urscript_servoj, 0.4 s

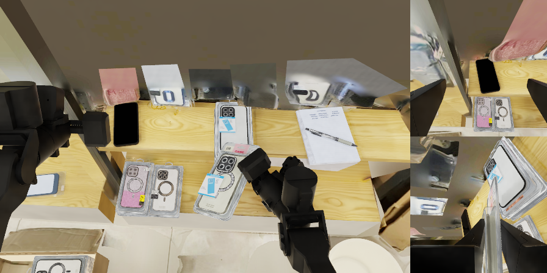R joints 5 62 21 15 -21 64, 320 -137 397, 81 43 -39, -20 -43 -88, 11. L joints 0 69 73 -44 1 1, 352 229 543, 77 -1 -64, -2 -100 -1, 86. Camera -1 -49 1100, 49 2 -87, 2 -100 -1
servoj([0.0902, 1.0747, 0.3724, 0.2648, -0.3712, 1.1144]) # right
rq_move(224) # right
servoj([0.0074, 1.2101, 1.2774, -0.7601, 0.0144, 0.0210]) # left
rq_move(0) # left

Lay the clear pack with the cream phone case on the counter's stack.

servoj([0.0889, 1.4641, 0.4923, 0.6341, -0.1844, 1.2579]) # right
rq_move(255) # right
